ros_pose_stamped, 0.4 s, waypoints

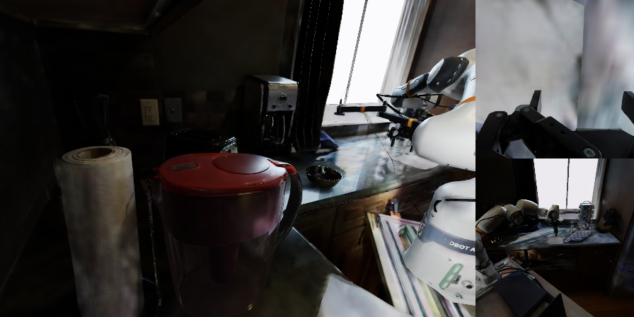R 770 -90 37, -1 0 -100, 60 80 0, 88. Camera -600 336 403, 88 31 -37, 35 -94 4
pose: {position: {x: 0.7701, y: -0.0896, z: 0.0372}, orientation: {x: -0.318, y: -0.948, z: -0.002, w: 0.003}}
gripper: {position: 0.0882}

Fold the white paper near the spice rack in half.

pose: {position: {x: 0.7689, y: -0.0906, z: 0.0378}, orientation: {x: -0.318, y: -0.948, z: 0.001, w: 0.002}}
